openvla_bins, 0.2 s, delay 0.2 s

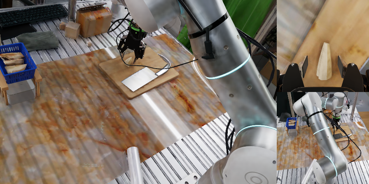R -46 -160 1243, -24 67 71, 93 38 -4, 57. Camera 804, 24 -67 -70

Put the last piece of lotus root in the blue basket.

128 127 128 129 127 128 0
